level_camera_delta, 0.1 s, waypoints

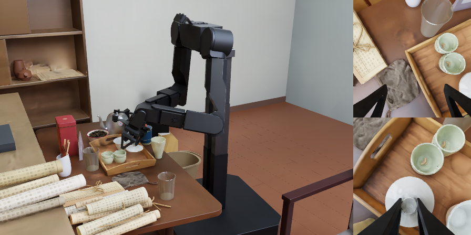R -211 751 1686, -25 86 -45, -87 0 49, 22. L -236 678 1523, -50 87 0, 0 0 100, 83. Base. Camera 838, 0 34 94, 100 0 0

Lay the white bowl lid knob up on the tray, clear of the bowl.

R498537503500500500483 L500501501500498500501 B499500500
